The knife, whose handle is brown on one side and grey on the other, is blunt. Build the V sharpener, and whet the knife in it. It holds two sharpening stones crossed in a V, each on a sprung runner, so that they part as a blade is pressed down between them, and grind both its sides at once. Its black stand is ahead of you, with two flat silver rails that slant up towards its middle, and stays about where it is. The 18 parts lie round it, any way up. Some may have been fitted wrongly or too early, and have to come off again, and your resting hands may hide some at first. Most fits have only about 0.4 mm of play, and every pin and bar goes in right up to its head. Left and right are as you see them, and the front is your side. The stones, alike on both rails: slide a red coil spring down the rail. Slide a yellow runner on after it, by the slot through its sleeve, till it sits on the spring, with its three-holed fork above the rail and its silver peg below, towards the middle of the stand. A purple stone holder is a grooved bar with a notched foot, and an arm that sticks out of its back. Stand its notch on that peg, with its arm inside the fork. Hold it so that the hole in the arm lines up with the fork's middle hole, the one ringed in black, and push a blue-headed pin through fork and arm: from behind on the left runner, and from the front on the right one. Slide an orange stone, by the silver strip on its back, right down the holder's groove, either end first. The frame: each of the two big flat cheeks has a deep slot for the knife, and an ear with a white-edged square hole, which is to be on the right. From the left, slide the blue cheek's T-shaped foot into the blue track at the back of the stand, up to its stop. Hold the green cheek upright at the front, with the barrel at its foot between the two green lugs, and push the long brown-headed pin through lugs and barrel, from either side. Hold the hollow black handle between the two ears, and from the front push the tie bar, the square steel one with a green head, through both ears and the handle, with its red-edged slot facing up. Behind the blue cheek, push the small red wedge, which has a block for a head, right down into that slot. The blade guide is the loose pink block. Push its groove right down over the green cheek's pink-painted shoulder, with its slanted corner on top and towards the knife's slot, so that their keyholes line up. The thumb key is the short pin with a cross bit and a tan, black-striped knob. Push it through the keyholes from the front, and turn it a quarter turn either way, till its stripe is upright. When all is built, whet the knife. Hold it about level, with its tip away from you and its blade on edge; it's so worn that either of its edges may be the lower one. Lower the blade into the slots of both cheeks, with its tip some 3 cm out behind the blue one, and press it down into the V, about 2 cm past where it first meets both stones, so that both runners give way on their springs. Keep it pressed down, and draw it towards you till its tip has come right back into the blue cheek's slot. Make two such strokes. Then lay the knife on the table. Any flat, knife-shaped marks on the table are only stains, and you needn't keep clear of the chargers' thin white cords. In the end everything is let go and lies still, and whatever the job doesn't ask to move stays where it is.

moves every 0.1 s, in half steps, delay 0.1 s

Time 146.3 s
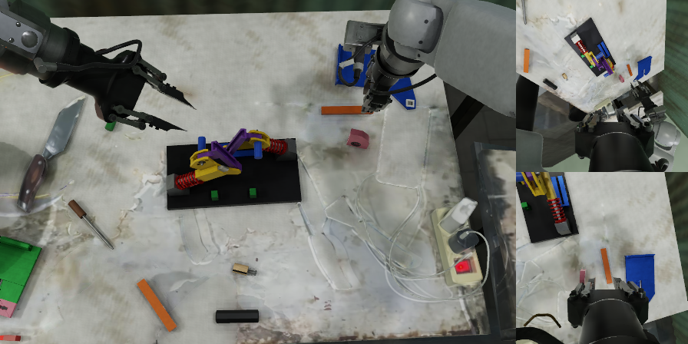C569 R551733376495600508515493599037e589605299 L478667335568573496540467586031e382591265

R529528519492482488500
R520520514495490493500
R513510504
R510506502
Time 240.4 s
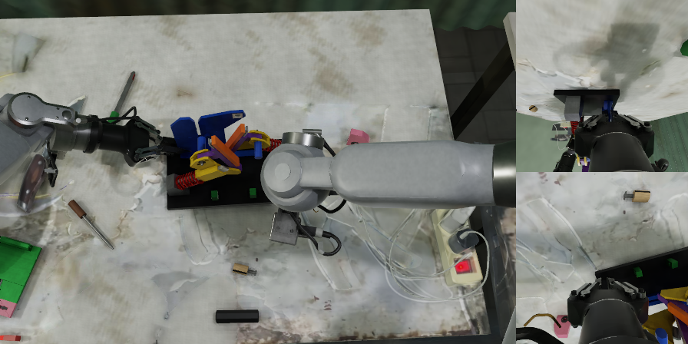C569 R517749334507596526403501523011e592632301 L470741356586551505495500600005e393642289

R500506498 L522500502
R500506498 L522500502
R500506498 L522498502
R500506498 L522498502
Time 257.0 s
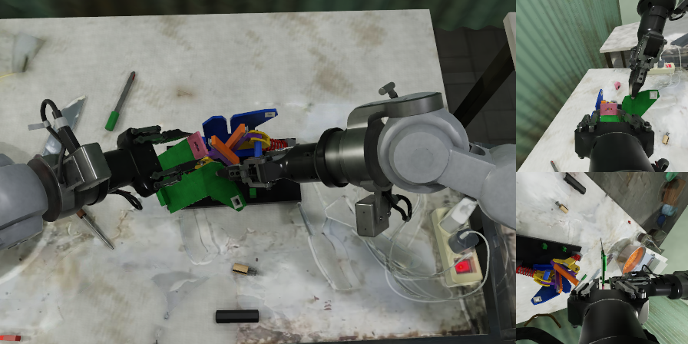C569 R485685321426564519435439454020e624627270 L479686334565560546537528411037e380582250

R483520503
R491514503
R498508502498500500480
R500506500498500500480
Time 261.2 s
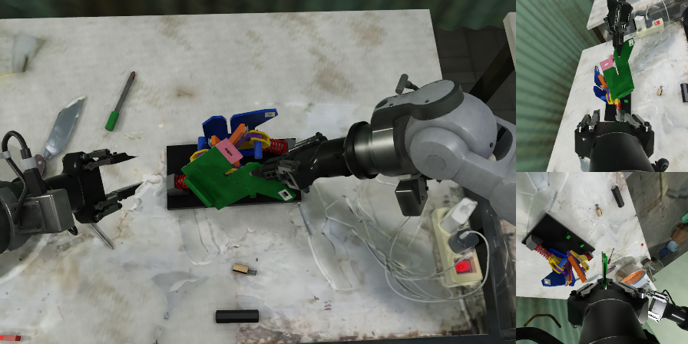C569 R498692323427568513452464420005e627628265 L456686325544575549513549414036e381573229

R517552529533448463497e458458568 L441572488507522556500e537474559
R507554530531450459497e443442582 L449572489505524554500
R493554531525456458497 L449578491501524555500
R483554528521464459496 L449582491497524554500
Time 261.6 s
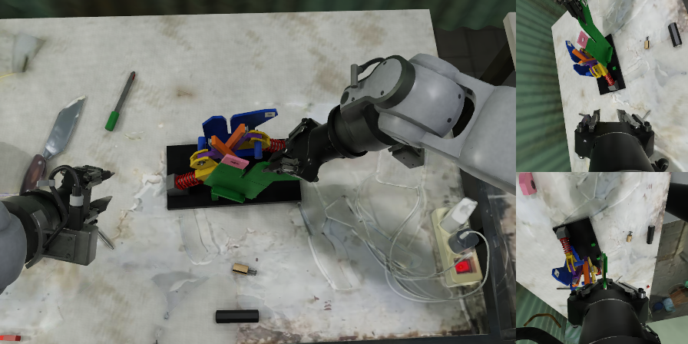C569 R503702329445583507481496402005e618621278 L442699323518585550478553418036e391567242

R474546522514474468496 L450584494493526554500
R473538518508482475497e417444561 L450584498491524553500
R481528517507490483497e432442541 L451586504489524551500
R489516514506494489497 L453590504488526549500
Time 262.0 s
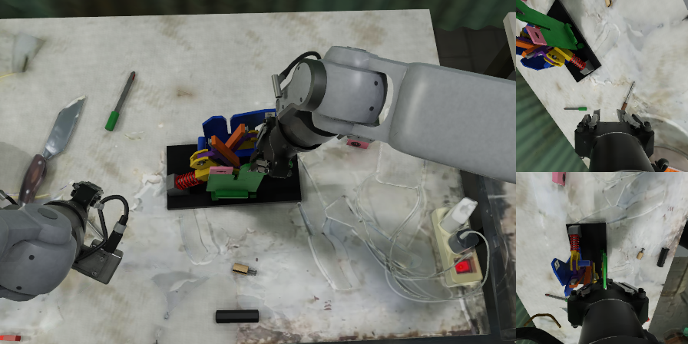C569 R497711333462592506500507400005e603612292 L431715323492589545447534422036e408566266

R498510510 L454584506486522544500e610556618
R501504504 L461580505485520538500e599562600
R504502503e482460499 L467564513487516530500
R504502501e478450498 L472554509490510523500
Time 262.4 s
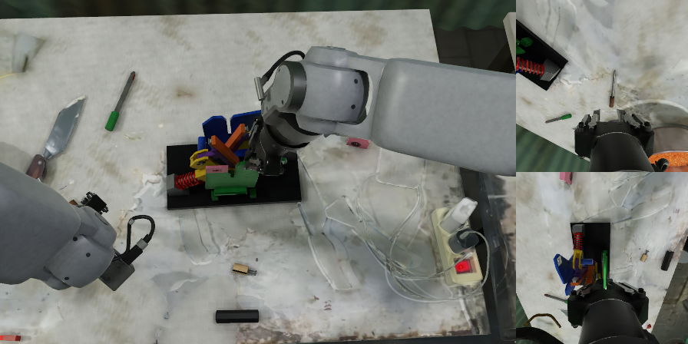C569 R496712334464593507502508400005e598608294 L422731324472587540429509430036e427576287

R507500507 L482536511494506513500
R506504503 L489526506494504509500e501528520
Re488480500 L495512507e490516509
Re488480500 L504506503
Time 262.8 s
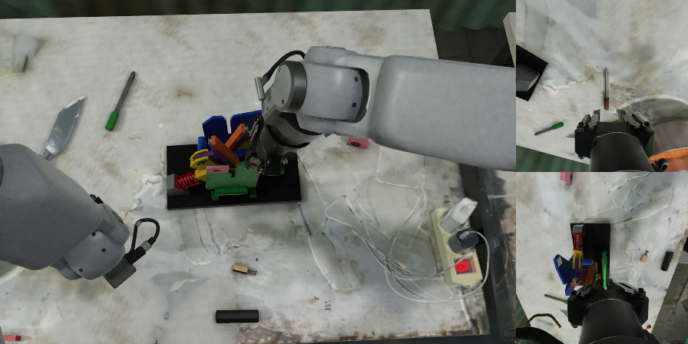C569 R496712334465593507503509400005e595602294 L418737325464586537426498432036e432583294

R503500505 L504502503
R504502503 L504502503
L504502503
hold
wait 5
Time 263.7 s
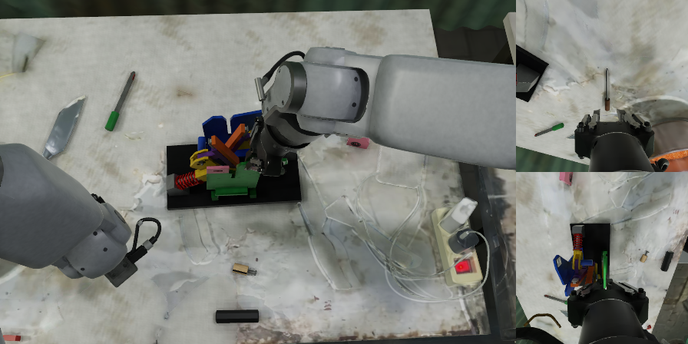C569 R497713334465593507502509400005e594600294 L418737326465586537426498433036e432584295

L497508504
L493518507
L488532512502496500500
L483542517502494502500
L485538516e479542517
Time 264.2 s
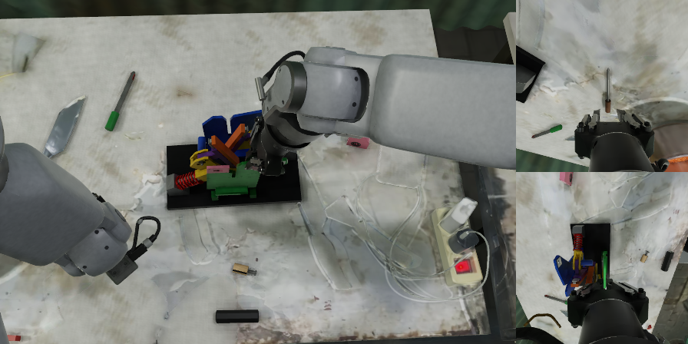C569 R497713334465593507502509400005e594600294 L417742328464586537427498432036e431588297

L487530516e476532510
L490522509
L493514505
L496506501500500500463
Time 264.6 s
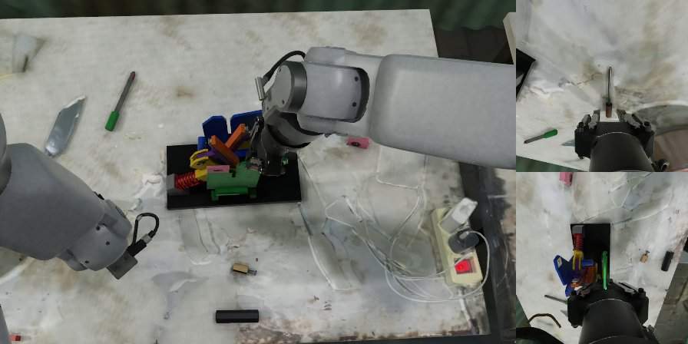C569 R497713334465593507502509400005e594600294 L414747330463585537428498431036e428594299

L498502502500500498463
L498500500500500500475
L498500500500500500487
L498500500500500500487
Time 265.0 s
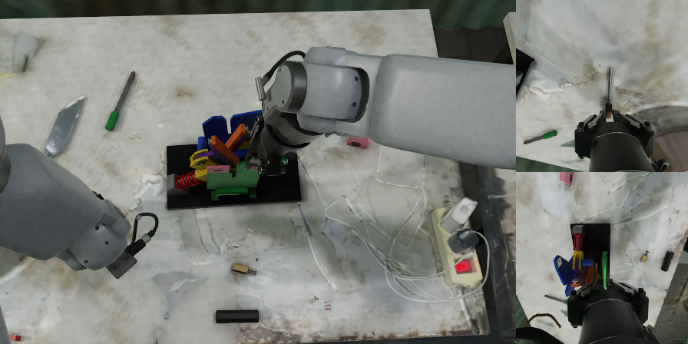C569 R497713334465593507502509400005e594600294 L414748330463586537428499431013e428594299

L498500500500500500487
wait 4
L498486500
L498472500
Re484474499 L510454490498508502490
Re478466498 L522446477498518502490
L550444466495536503490e516440468
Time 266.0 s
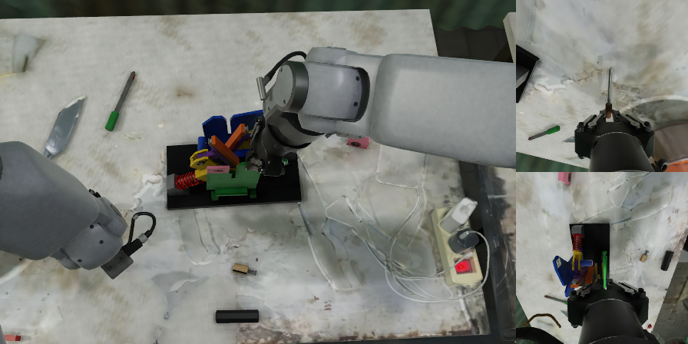C569 R497713334465593507502508400005e593598294 L415742329465586537425498434013e429589296

L570446457493550505490e522440467
L590454461493556505490
Re480476499 L597462466493558507490
Re478470498 L604472475496562510490e547476488
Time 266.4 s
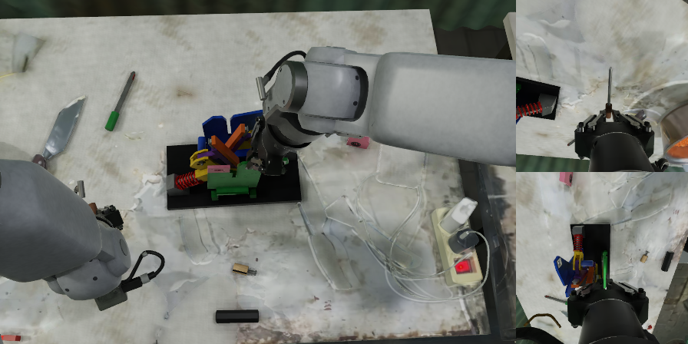C569 R497713334465593507502508400005e591595294 L430732323476586544407492465013e436579291

L605478479500562510490e536488494
L609488482503560509490
L610490486502562511490
Re486482500 L607494490506560511490e502516513
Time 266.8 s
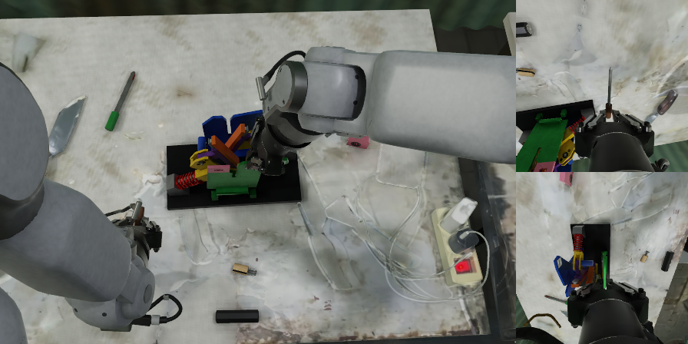C569 R497713334465593507502509400005e588591293 L452728320492585552402485509013e446576291

Re482480497 L609498492508558512490e486528520
L613504493508558512490
L614504499512558512490
L611508505516556513490e490554535
